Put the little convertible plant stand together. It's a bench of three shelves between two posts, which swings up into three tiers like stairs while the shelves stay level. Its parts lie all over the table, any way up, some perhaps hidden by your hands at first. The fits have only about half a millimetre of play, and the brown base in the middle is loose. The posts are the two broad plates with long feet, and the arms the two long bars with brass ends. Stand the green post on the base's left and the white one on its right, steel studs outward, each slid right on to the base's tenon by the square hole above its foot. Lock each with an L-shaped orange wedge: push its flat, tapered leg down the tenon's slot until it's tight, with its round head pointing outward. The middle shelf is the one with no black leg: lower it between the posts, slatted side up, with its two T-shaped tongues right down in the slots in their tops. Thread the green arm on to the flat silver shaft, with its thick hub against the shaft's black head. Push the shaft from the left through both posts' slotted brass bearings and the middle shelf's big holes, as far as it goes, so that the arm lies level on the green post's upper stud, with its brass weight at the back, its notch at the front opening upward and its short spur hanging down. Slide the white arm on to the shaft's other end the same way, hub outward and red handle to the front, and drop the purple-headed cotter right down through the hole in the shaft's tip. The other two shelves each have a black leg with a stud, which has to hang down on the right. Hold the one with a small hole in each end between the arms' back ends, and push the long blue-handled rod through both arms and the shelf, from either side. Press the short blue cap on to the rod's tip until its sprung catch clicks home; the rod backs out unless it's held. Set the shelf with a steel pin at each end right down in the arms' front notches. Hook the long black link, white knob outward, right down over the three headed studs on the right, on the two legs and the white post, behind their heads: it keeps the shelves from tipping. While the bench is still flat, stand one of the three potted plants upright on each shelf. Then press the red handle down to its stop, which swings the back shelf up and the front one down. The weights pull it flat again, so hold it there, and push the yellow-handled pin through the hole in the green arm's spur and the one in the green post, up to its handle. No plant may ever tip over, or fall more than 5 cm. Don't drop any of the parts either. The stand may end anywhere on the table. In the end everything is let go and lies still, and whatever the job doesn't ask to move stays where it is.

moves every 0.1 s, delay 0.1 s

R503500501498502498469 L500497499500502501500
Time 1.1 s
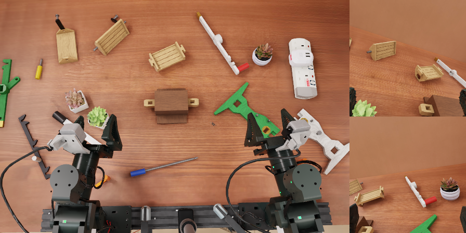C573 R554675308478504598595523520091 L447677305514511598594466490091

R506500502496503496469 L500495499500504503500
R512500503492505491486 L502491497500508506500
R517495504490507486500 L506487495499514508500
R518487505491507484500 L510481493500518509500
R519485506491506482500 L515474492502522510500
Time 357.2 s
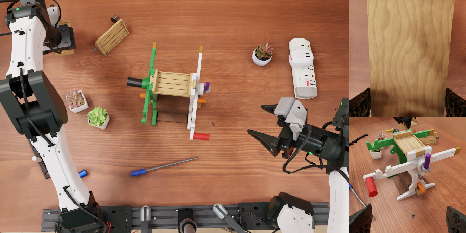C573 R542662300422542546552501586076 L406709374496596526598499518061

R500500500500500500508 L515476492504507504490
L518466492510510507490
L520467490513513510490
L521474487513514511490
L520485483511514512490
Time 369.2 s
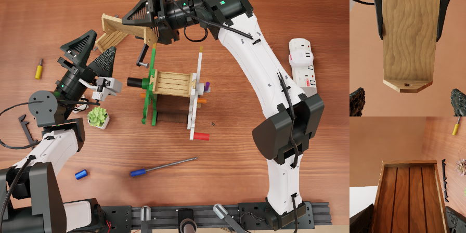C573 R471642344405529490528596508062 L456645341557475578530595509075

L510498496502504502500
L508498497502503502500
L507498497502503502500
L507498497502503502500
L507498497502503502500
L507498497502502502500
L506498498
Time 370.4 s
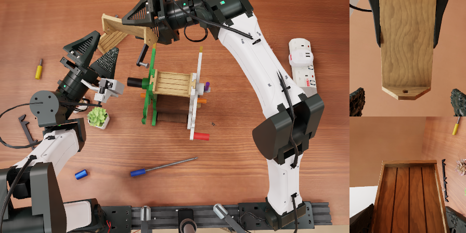C573 R471642344405529490528596508062 L458645340559475576528596510075

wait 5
L500499500500500499466
L500499500500500499466
L500499500500500499484
hold
hold
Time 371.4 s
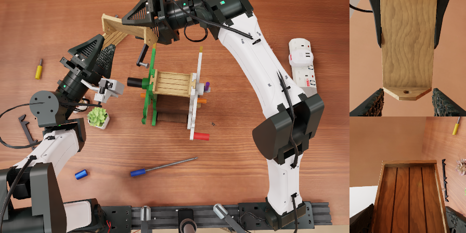C573 R471642344405528490528596508062 L458645340559474576528596510042

hold
L500501500
L500502501499500500500
L494506493
L487508486498499501500
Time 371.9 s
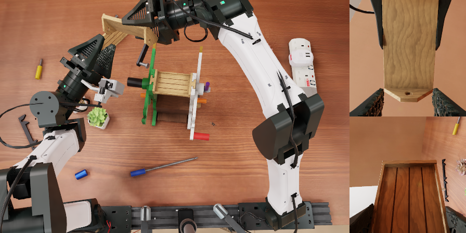C573 R471642344405528490528596508062 L458644340560474576528595511042

L484516474494498502500
L481524465490497503500
L486524469491498503500
L495522476491499504500
L502525483488499504500
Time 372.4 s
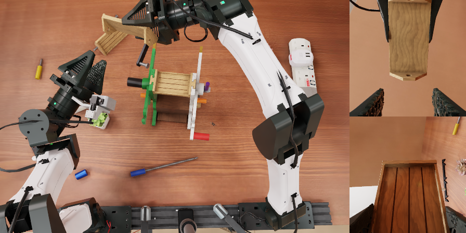C573 R471642344405528490528596508062 L453649329557483580527596501042

L504523483488497506500
L503520484490496507500
L501514486492495508500
L501511489493495508500
L501511489492494508500
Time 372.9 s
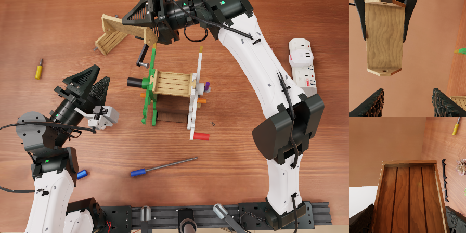C573 R471642344405528490528596508062 L455654323555500583523596485042

L501510490492494508500
L501507490492494509500
L501507490491493509500
L501509488489493510500
L501511486488492510500
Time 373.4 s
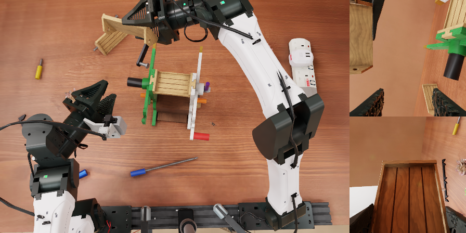C573 R471642344405528490528596508062 L458661316551522583518592465042

L500512485486491510500
L500515484484491510500
L498517484483490510500
L498516484483489510500
L497516484482488509500
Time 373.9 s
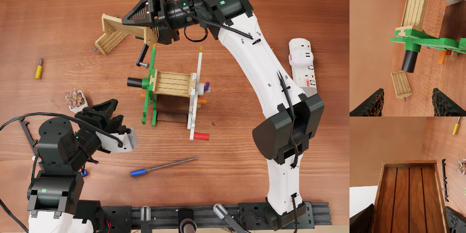C573 R471642344405528490528596508062 L462670306542550576510581442042

L497517484482488509500
L497518484481487508500
L497520483480487508500
L498520483479487508500
L499519484480487508500
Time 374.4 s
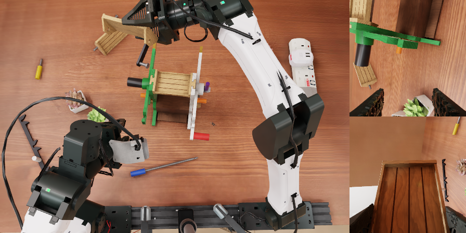C573 R471642344405528490528596508062 L464679295528575560507561421042

L500519484480487508500
L501520482480487508500
L503520482480487508500
L504520481480487507500
L506520480479488507500
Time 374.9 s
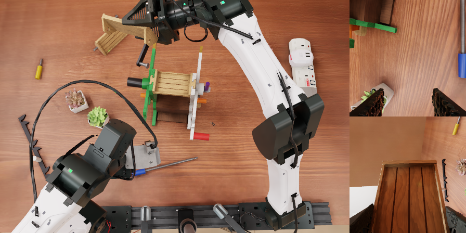C573 R471642344405528490528596508062 L466688286513593535510534407042

L507521478479488506500
L506525480481490505500
L504527482483491505500
L502527482485493504500
L500526482486495504500
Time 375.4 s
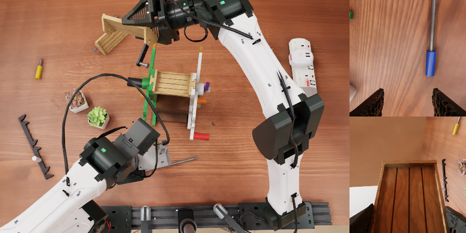C573 R471642344405528490528596508062 L469698279500599513519513403042

L499522484489497503500
L498521485491498502500
L497520486492499502500
L496520486492499503500
L496520487492499503500
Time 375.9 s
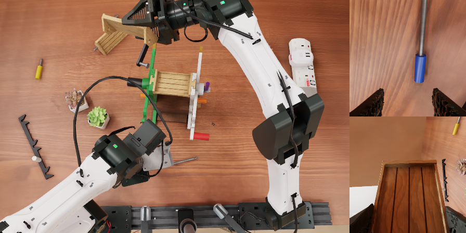C573 R471642344405528490528596508062 L469703277499600508522508403042

L495519487493499502500
L495519487493500502500
L495516487493500503500
L494513489493499502500
L494511491494499502500
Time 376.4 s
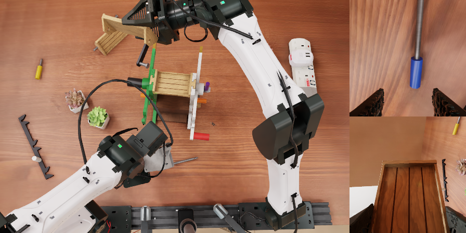C573 R471642344405528490528596508062 L469706276498600506523506403042

L494510491495499501500
L494509491495499502500
L494509490495500502500
L494509491495500502500
L494509491495500502500
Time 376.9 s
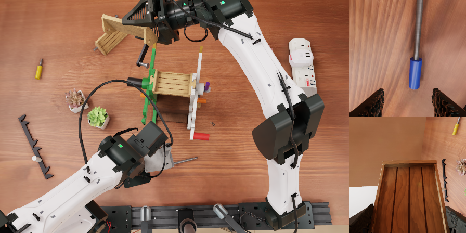C573 R471642344405528490528596508062 L469706276498600505523505403042

L495507493496500501500
L497505495497500501500
L498502498
hold
hold
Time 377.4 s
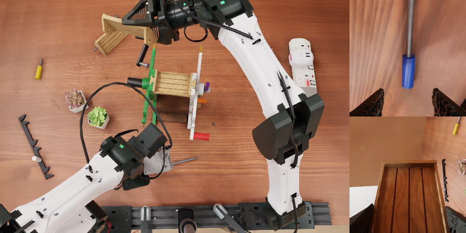C573 R471642344405528490528596508062 L468708274497600501524502403042

hold
hold
L499503500
L499506500
L500509500
L501509501
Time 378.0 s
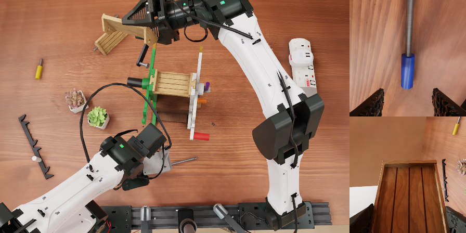C573 R471642344405528490528596508062 L468710274496600501524502403042

L501508501
L500508501
L501508501
L500509501
L501509501
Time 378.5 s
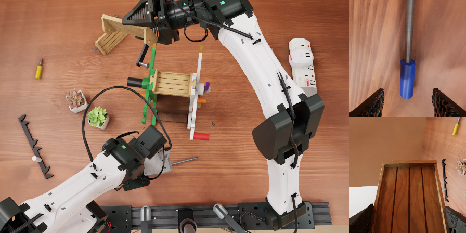C573 R471642344405528490528596508062 L468713274496600501524502403042

L500507501
L500506501
L501507502
L501508502
L500507501
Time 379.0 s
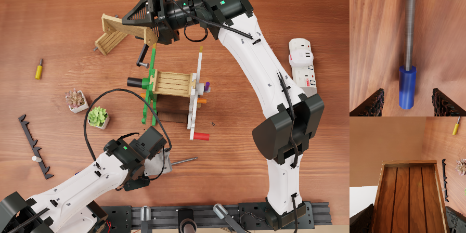C573 R471642344405528490528596508062 L468717274496600501524502403042

L500507501
L501508501
L501506501
L500502501
hold
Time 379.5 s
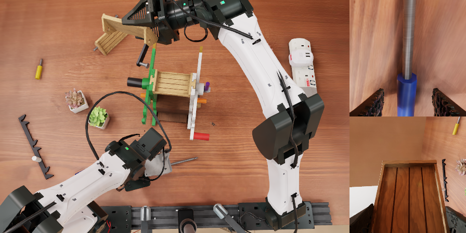C573 R471642344405528490528596508062 L467719274496600500524501403042

L501500502
L501500502
L501500502
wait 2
L501500501500500499460
L500500500500500499460
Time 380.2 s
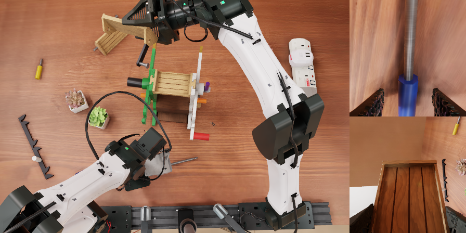C573 R471642344405528490528596508062 L468719274497600501524502403015

L500500500500500499484
L500500500500500500487
L500500500500500500487
L500500500500500500487
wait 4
L500500499
L499500499
L499490499
L499480499
L501471501
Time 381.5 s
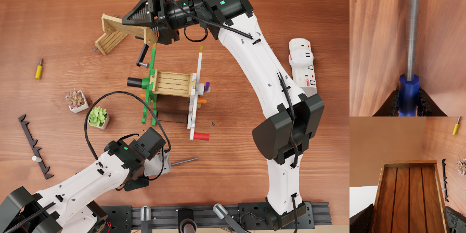C573 R471642344405528490528596508062 L466718272495600498524500403014

L508465509503500498490
L512472513505500497490
L511482513505500496490
L508489509504500497490
L507490508503500498490
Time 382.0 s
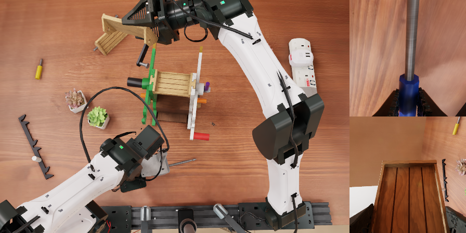C573 R471642344405528490528596508062 L466712272495600499523500403014

L507490508503500498490
L507490508503500498490
L506492507503500498490
L504494504
L501497502
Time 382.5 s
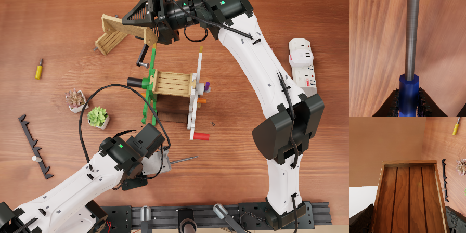C573 R471642344405528490528596508062 L467710274497600501523501403014

L501499502
L500499501
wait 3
R501508506499501499490
R501515513498502499490 L500501500
R502511514500501498490
R502504513503500498490
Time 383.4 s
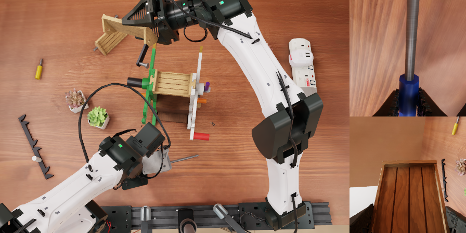C573 R470645345405529489529596506062 L468709274497600501524502403014

R507495511512498498490
R511490511521497499490
R513494512527496499490
R513502513528495498490
R512508513528495497490
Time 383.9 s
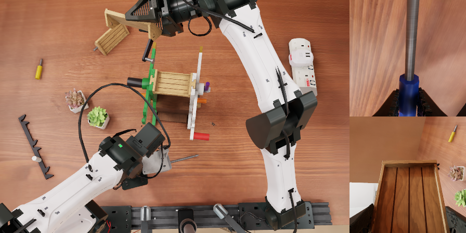C573 R474641348406533491529591529062 L468709274497600501524502403014

R512510514529495496490
R514502508529495496490
R515493504530495497490
R516495504531495497490
R516497504532494497490
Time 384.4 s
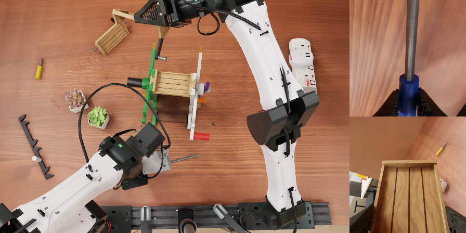C573 R478643351408538495528576559062 L468709274497600501524502403014

R518502503532493496490
R518505502532492496490
R518509501532492495490
R518512500531492495490
R518514499530492494490
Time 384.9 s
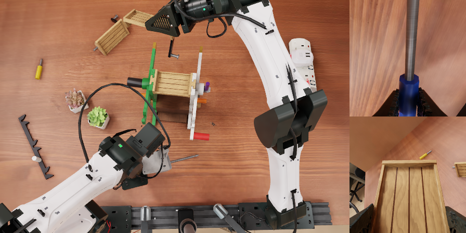C573 R483649353410543499524553581062 L468709274497600501524502403014

R518515499530491494490
R518516499530491494490
R518518499530491494490
R517524499527492494490
R515529499523493495490
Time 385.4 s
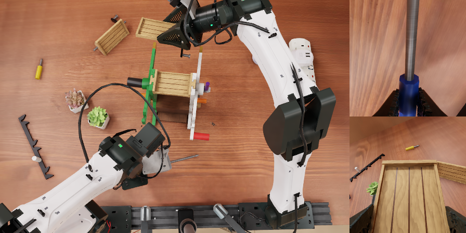C573 R488660355412548503516522596062 L468709274497600501524502403014

R513528498519495496490
R511526496513496496490
R510521495510498497490
R504507493508498499490 L491494500
R501498491505499499490 L483489502500501499490
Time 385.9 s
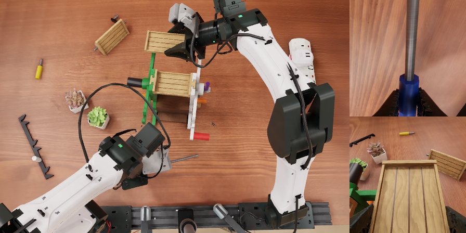C573 R490675354414550505510507599062 L466709274496600500525501403014

R500491492504499500490 L475481503501503498490
R501489494504500500490 L471475505503504497490
R502489495503501500490 L471474505503506497490
R503490495 L473470507505508496490
R503491495 L474467509506509496490
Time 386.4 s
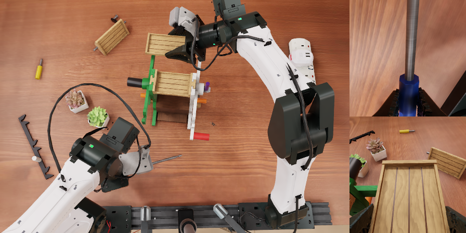C573 R490675354414550505509506599062 L453702272496600498527500404014

R503491495 L480471509506510496490
R502491496 L485470518506511496490
R501495498 L487468525506511496490
L489468529506511496490
R500503500 L491472533505511496490
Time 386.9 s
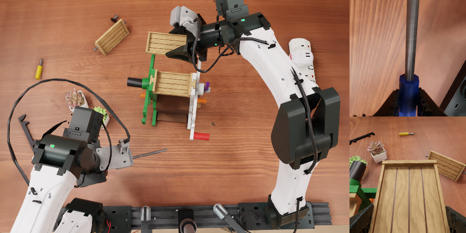C573 R491672353414550507510503599062 L444689279498600506520506402014

R500503500 L491475536504510496490
L491475539505510496490
L489478539505509496490
L487478540506509496490
L486481539505509497490
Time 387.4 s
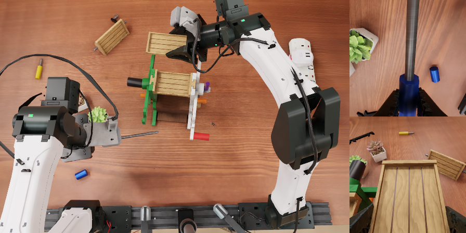C573 R491672353414550507510503599062 L438682292500600507514507401014

L483483540505509497490
L481484541506509497490
L479485541506507497490
L475484545508504498490
L473484547510501499490
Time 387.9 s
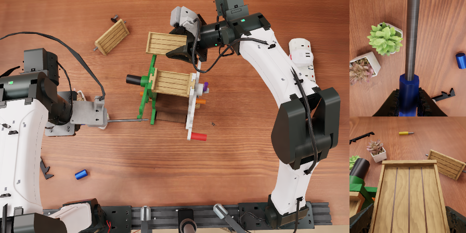C573 R491672353414550507510503599062 L429678307502600509502509400014

L473485547510500499490
L480492542506504499490
L483496545505506499490
L485498546505506499490
L491501546505506500490
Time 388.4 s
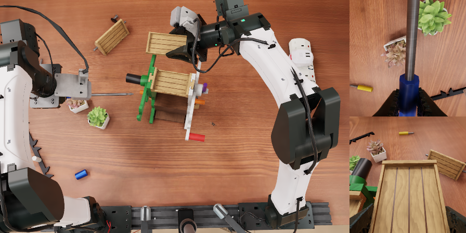C573 R491672353414550507510503599062 L422677323500599513500513401014

L497503547506506501490
L502505548505506501490
L503502534504504501490
L505504533504504501490
L506505537504503502490
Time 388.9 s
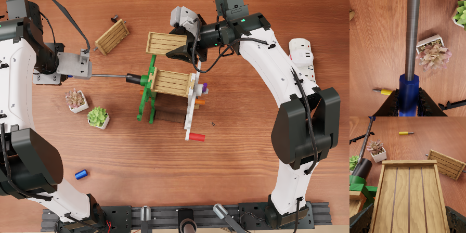C573 R491672353414550507510503599062 L421680337500599517495517401014

L508511544504504502490
L513515542503503502490
L516513539503502502490
L518510536504501501490
L513506529504500501490
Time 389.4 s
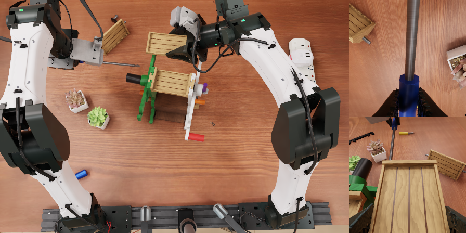C573 R491672353414550507510503599062 L428686352498598519489518402014

L512505522503500501490
L512503519503499501490
L513502518504500500490
L508501514503499500490
L502495510504499500490
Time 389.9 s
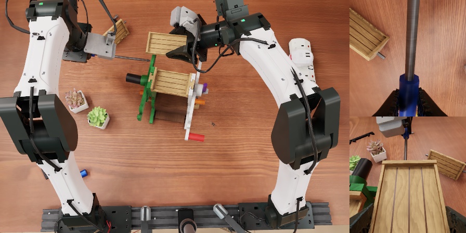C573 R491672353414550507510503599062 L433689357498598520488519403014

L498490508504499499490
L497488507505499499490
L497485507505499499490
L497482506506499499490
L497480506507499499490
L497479506507499499490
L498479505506499499490
L498479506507499499490
L498479506507499499490
L498479505506499499490
L498479505506499499490
L498479506507499499490
L498482504506499499490
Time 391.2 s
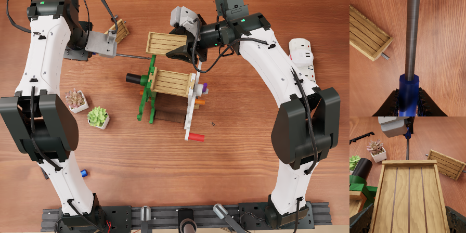C573 R491672353414550507510503599062 L433687358497597522488522403014

L499488503504500499490
L499495503
L499501502
L500502501
L500502501
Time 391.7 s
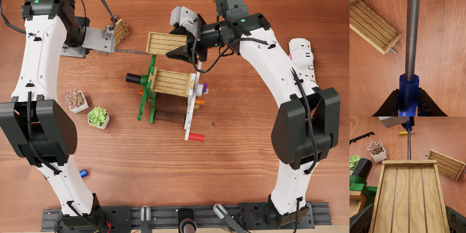C573 R491672353414550507510503599062 L433683359498596526489526404014

L500502501
L500503500
L500503500
L500503500
L500503499
L500504499
L500503499
L500503499
L500503499
L500503499
L500503499
L500503499
L500503499
L500503499
L500503499
L500503499
L500503499
L500503499
R506501500500502499490 L500503499
R518503500499506499490 L500503500
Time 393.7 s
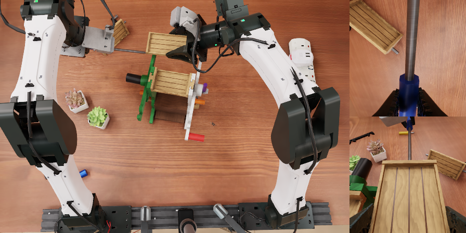C573 R491672353414550507510504599062 L433683359498596527488526404014

R523504499499508498490 L500503499
R519496499501507499490 L500503499
R514482502504505500490 L500503500
R513481502504504499490 L500503500
R512481503504504499490 L500502499
